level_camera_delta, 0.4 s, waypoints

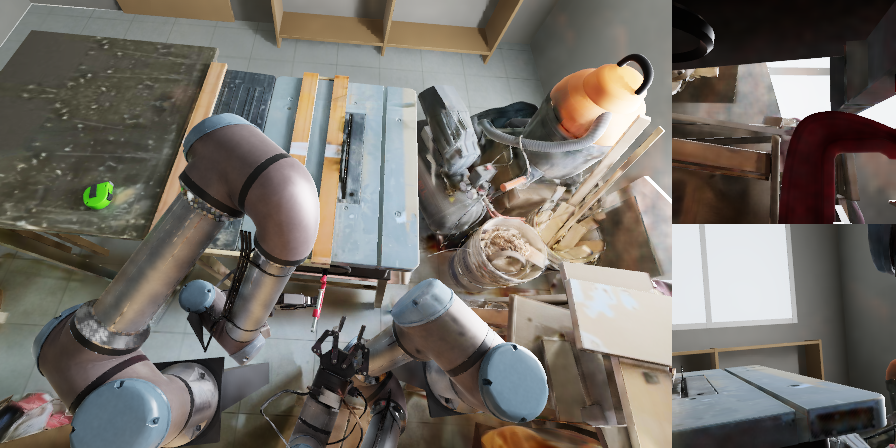R 75 747 56, 39 0 92, 92 7 -39, 45. L -16 832 122, 100 0 3, 0 -100 1, 27. Camera 751, 4 92 39, 100 -5 0

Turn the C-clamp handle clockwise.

R500500500500500500501 L501521510500499500473
